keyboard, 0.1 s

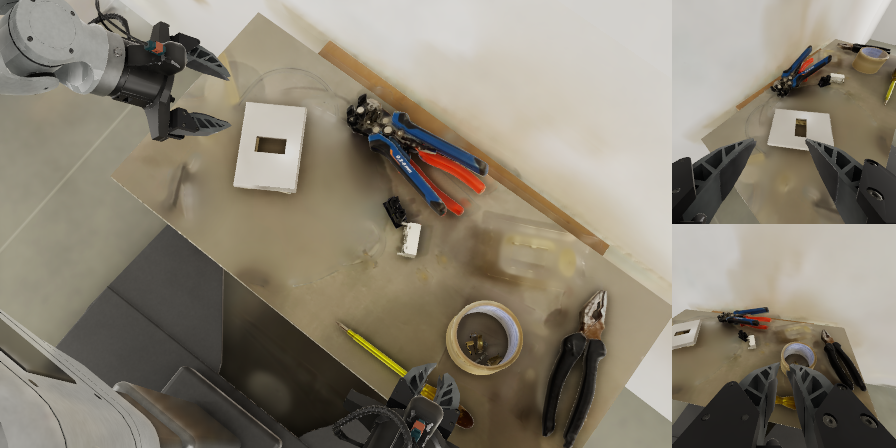R 110 945 71, 41 58 70, 87 -1 -49, 15. L -149 1007 433, 72 69 3, 3 1 -100, 62. Camera 1105, 0 97 26, 100 0 0

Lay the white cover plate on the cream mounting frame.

R> x1 L> a15 r8 s3 q4
